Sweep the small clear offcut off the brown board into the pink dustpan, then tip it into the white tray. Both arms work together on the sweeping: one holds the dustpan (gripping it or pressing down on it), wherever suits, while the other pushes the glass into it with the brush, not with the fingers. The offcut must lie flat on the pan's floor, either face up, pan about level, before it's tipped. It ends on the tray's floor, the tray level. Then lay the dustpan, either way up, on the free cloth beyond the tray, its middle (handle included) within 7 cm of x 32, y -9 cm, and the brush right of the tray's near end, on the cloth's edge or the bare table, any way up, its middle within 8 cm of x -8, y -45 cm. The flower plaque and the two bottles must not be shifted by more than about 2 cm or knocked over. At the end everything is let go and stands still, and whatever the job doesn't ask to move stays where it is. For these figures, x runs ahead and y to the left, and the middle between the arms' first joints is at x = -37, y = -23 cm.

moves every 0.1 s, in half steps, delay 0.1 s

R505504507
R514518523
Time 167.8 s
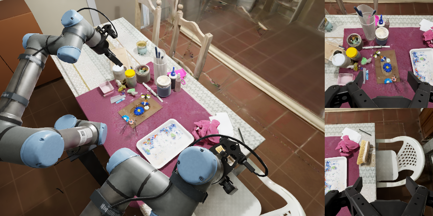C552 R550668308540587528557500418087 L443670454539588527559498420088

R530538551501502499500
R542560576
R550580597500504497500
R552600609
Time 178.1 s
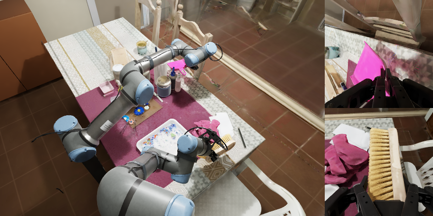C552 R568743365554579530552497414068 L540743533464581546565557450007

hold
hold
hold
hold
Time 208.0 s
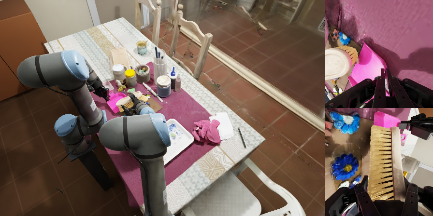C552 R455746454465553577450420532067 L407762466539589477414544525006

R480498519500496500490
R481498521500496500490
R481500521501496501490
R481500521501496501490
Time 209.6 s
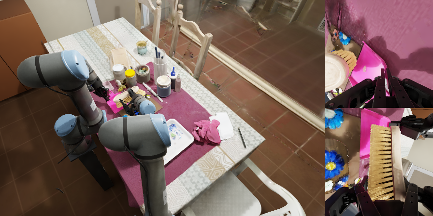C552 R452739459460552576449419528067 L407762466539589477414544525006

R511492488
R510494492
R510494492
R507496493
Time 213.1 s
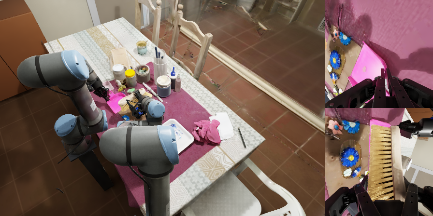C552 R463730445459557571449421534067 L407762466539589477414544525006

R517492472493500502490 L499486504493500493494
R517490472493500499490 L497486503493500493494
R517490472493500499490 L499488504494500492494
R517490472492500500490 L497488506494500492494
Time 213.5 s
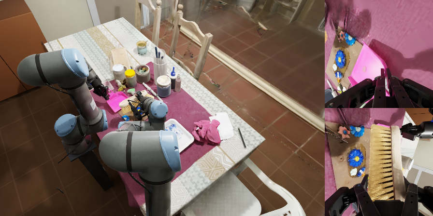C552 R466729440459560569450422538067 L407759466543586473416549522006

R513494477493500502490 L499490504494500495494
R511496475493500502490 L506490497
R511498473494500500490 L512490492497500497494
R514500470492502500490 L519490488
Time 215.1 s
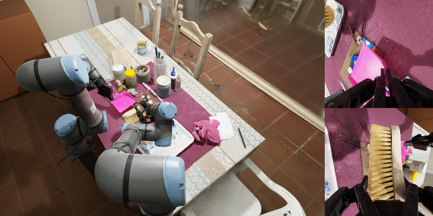C552 R475728419458573555452431554067 L418753459548582468419555520006

R510502474492500500490 L519494488
R510504474492500500490 L519494488
R511502473492500500490 L518494486
R513500468492500500490 L522494485
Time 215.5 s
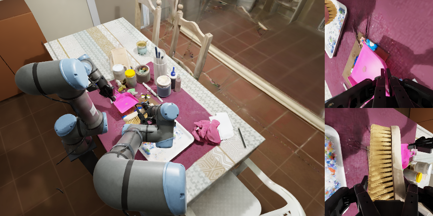C552 R476729414458575551452434558067 L421752457548582468419555520006

R513502468492500500490 L522494485
R513502468492500500490 L523494483
R513504468490500502490 L523494483
R513504468490500502490 L522494485
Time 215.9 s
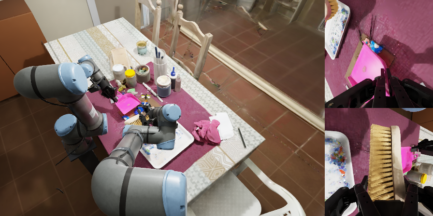C552 R479729408458578547452437562067 L425751454548582468419555520006

R509504473492500500490 L519494488
R510502474493502499490 L518496486
R511502473492500500490 L519496485
R513504468490500502490 L520496483
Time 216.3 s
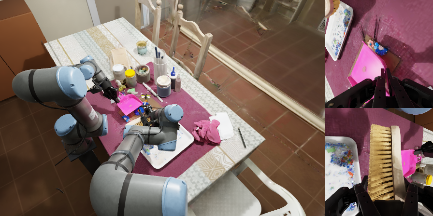C552 R480729403458580542453441565067 L429750451548582468419555520006

R511504470490500502490 L520496483
R511502470492502500490 L520496483
R513502468492500500490 L520496483
R513504468492500500490 L520496483
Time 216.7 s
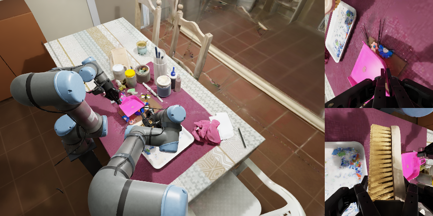C552 R482730397457582538454444569067 L433749448548582468419555520006

R511502475492500500490 L518498486501502501494
R509500475492502500490 L516498485
R511502473492500500490 L518500484
R514502470492500500490 L520500481
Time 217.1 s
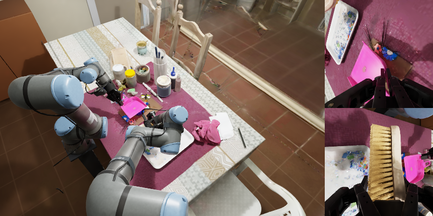C552 R484730393457584534454447571067 L435749446547582468419554521006

R513504468492500500490 L520500481
R513502468492500500490 L519498482
R513502468492500500490 L519498482
R513504468490500502490 L519500482
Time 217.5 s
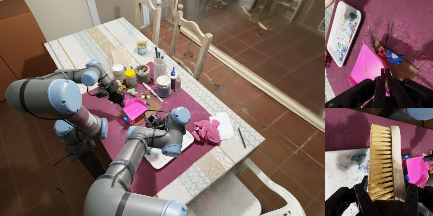C552 R486731386457585529454452574067 L439749442547582468418554521006

R509502475492502500490 L518500484
R509502475493500502490 L515500484
R511500475492500500490 L516500482501500501494
R514502470492500500490 L517502481
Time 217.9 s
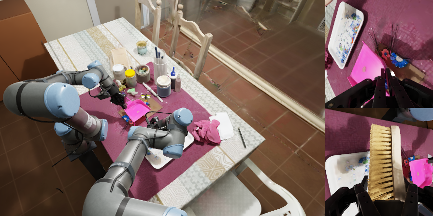C552 R488731381456586524455455577067 L442749438547583468418554521006

R513500471492500500490 L519502479
R514500470492500500490 L517502481
R513502468490500502490 L519502479503500500494
R511500470492502500490 L520502481
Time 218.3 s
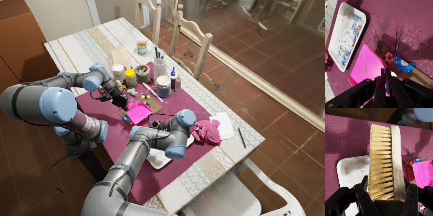C552 R490732375455587519455460579067 L445750435546583469418553521006

R511502475493500499490 L516500482
R510502474492500500490 L515500484
R511504473492500500490 L515502484
R513502471492502500490 L517502481501502501494
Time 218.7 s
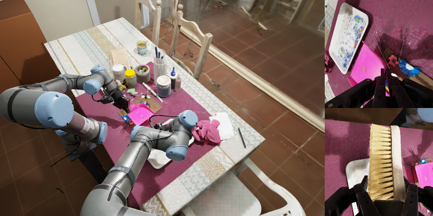C552 R492732371455588515455463581067 L448750432546583470418553521006

R513500471492500500490 L519502479
R513502468490500502490 L519500479
R514502470492500500490 L519502479
R514502470492500500490 L517502481
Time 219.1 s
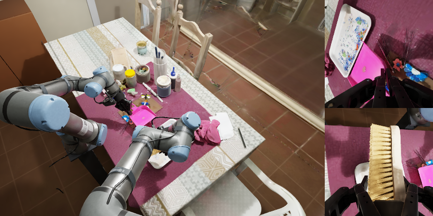C552 R494732364454588509456468584067 L451750428545584470418553522006

R511502475493500499490 L515502484
R510502474492500500490 L515502484
R511502475492502500490 L516500482501500501494
R514502470492500500490 L519502479
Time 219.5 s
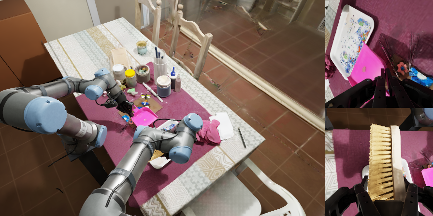C552 R496733359454589505456472585067 L454751424545584470418553522006

R514502470492500500490 L519502479
R514502470492500500490 L517502481
R514502470492502500490 L519502479
R513502471492500500490 L519502479
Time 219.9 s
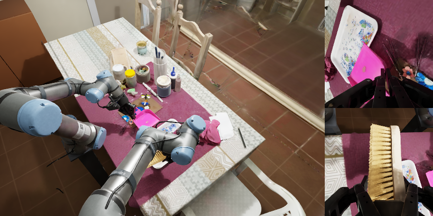C552 R498734354454589501456477587067 L457751421545584470418552523006

R511502475492500500490 L516502482501500501494
R511506475492500500490 L515502484
R513508477493500499490 L516502482
R514512472492500500490 L517504478
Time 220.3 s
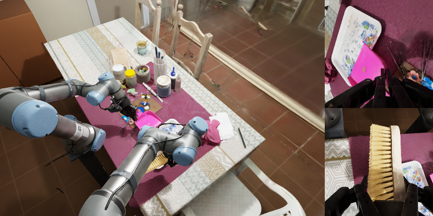C552 R500734349453588496456481588067 L460751418544585471417551523006

R516512471492500500490 L517502478
R516514471492500500490 L516502479
R514512472493500502490 L517502481501500501494
R513514471492500500490 L519502479
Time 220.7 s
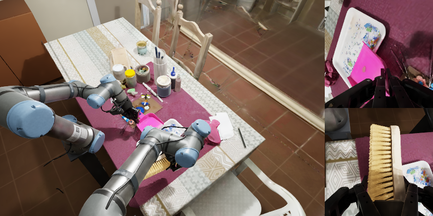C552 R503736344453588492456485589067 L463751414544585471417551523006

R511512475493500502490 L516502482
R513514477494500500490 L515502484501502501494
R514518478494500500490 L516502482504502504494
R514522475494500500490 L519502479506500505494
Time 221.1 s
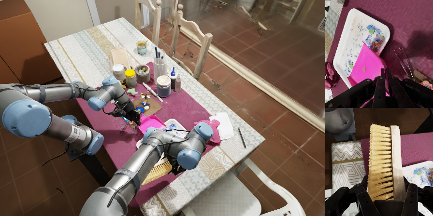C552 R505738340453587488457488589067 L466752410543585471417550524006

R513524477494500500490 L520498481506500505494
R514522475494500500490 L519498482504500504494
R516522477493500499490 L519498482504500504494
R516522477493500502490 L519500482504500504494
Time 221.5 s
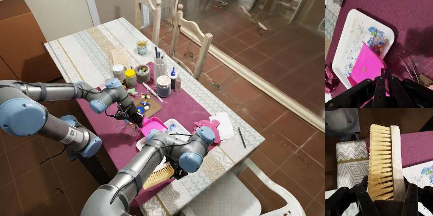C552 R507741336453587486457491590067 L469752407541587474416547526006

R512520481494500500490 L516500485
R512520481496500502490 L514498488506500505494
R512522481496500499490 L512498489507500507494
R515524481494502500490 L512496489510500509494
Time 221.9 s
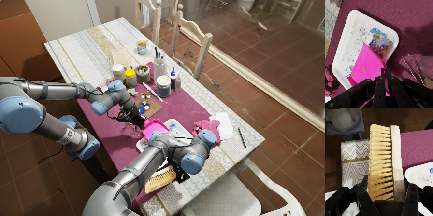C552 R509745332452586483457494590067 L472752403538589477414544527006

R515526481 L511498491509500508494
R515526481494500500490 L511496491509500508494
R514526478 L512496489507500507494
R515524481494500500490 L512496489510500507494
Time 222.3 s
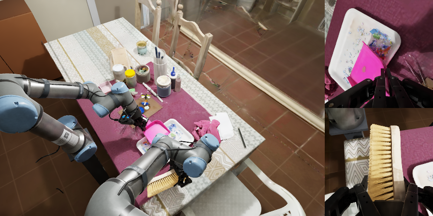C552 R512749328452586481457497590067 L474752401533593481412537529006

R513522482 L512498492509500505494
R511526488 L514496491510500509494
R507528490497500500490 L516494488513500512494
R505532491 L518494484518500516494
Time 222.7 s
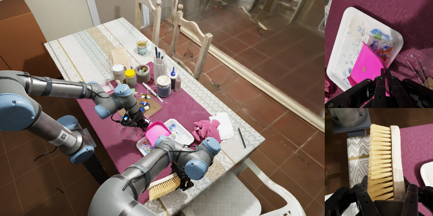C552 R514753326452585479457498590067 L475752400530594486411533531006

R505530491 L515496484516500515494
R504532496 L518490484518500516494
R503532497 L518486484521500519494
R500530500 L518486484521500519494
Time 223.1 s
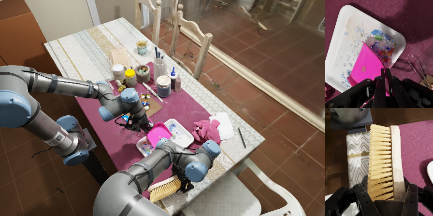C552 R515759325452585478457499590067 L478750396519598498408518534006

R501518499499500501520 L515486486522500520494
R500508500499500501520 L515484484522500520494
R500502500499500501520 L515482486521500519494
R501500501500500500515 L515482486519500520494
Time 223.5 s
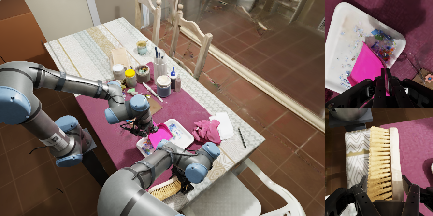C552 R515761324452585478457499590078 L481747394506599512406502535006

L515482486521500522494
L515484486521500519494
R504488504 L507492493512500511494
R507478504
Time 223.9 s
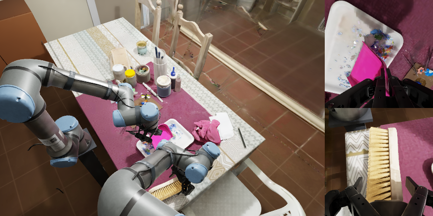C552 R515762324451585478457499590087 L483745391495597523407487535006

R510468507
R512468505
R512468505
R512468505
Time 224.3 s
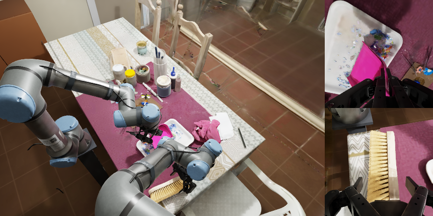C552 R516756325451585478457499590087 L483744391493597524407485535006

R512468505
R509474505
R513476501
R515476498
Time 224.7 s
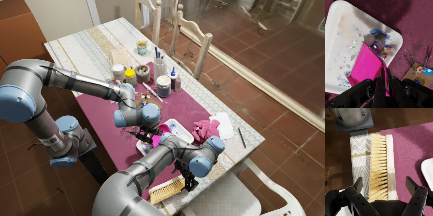C552 R518751326451585478457499590087 L484744391493597524407485535006

R520472496
R517472496
R517472496
R518470498
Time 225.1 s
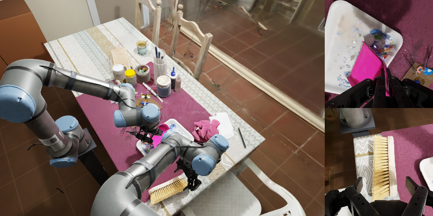C552 R521746325451585478457499590087 L484744391493597524407485535006

R518470498
R515478498
R517482493
R518482489
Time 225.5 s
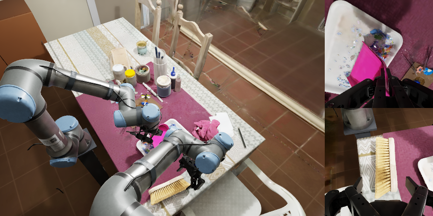C552 R523742325451585478457499590087 L484744391493597524407485535006

R523478486
R523480486
R525480487
R525480487
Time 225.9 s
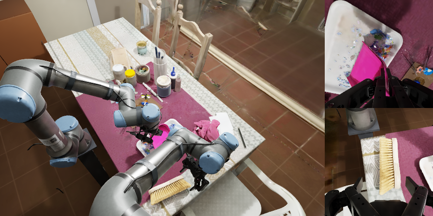C552 R527738322451585478457499590087 L484744391493597524407485535006

R523480486
R519486488
R518486489
R521484489
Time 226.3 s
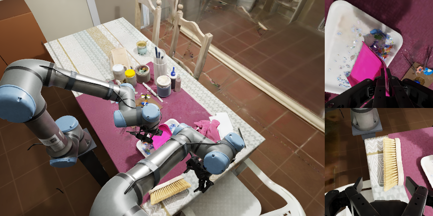C552 R531735320452585478457499590087 L484744391493597524407485535006

R525480487
R525480485
R523482486
R523482486
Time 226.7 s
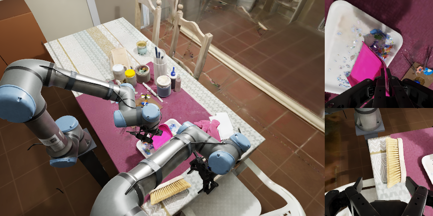C552 R534732318452585478457499590087 L484744391493597524407485535006

R524482489
R521484489
R518486489
R517488491
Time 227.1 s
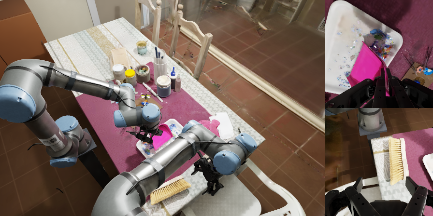C552 R538728315452585478457499590087 L484744391493597524407485535006

R517488491
R515490492
R514490491
R512492492
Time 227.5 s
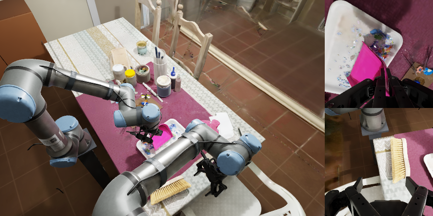C552 R541726314452585478457499590087 L484744391493597524407485535006

R511492494
R510494495
R510494495
R510494495
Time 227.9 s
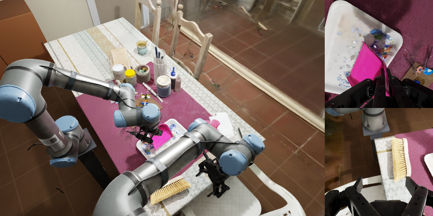C552 R543724313452585478457499590087 L484744391493597524407485535006

R508494497
R508496497
R506498497
R506498497
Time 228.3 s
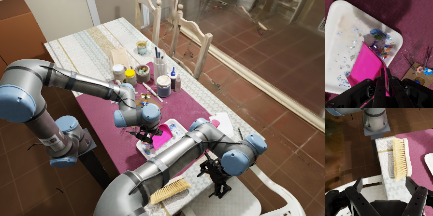C552 R544723312452585478457499590087 L484744391493597524407485535006

R506496497
R507496498
R506498497
R504498498
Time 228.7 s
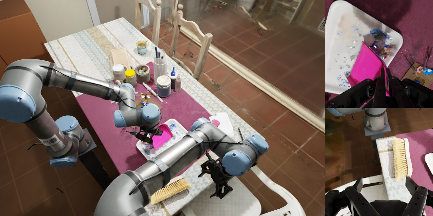C552 R545723311452585478457499590087 L484744391493597524407485535006

R506498497
R506496500
R506498497
R504498498
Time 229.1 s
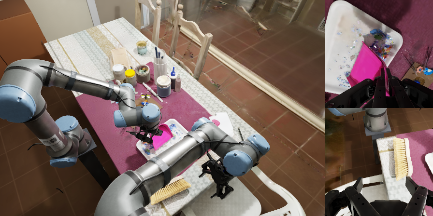C552 R545722311452585478457499590087 L484744391493597524407485535006

R506498497
R504496498
R504498498
hold
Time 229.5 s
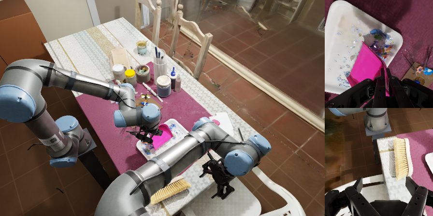C552 R546722311452585478457499590087 L484744391493597524407485535006

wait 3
L508496510496500496495
L526484537482498490495
L549464574468496479495
L562444602462496471495
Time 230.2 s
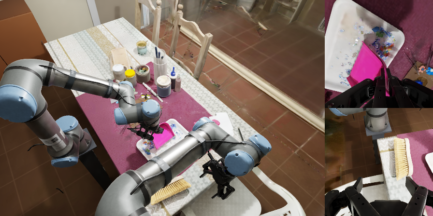C552 R546722311452585478457499590087 L486743395497598518407490535006

L561436606469498466495
L541448580479500473495
L520472540491500486495
L506490511
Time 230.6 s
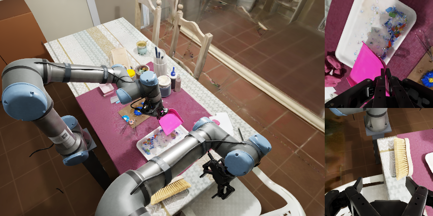C552 R546722311452585478457499590087 L495734411514599500407513533006

hold
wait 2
L512506508497500497495
L543522530490500493495
L584546565480500487495
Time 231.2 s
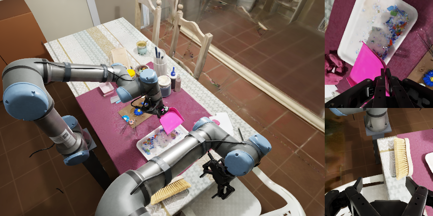C552 R546722311452585478457499590087 L497734413515599498407515533006

L616568602469502480495
L627586631466500472495
L619594648467500468495
L598596648472498469495
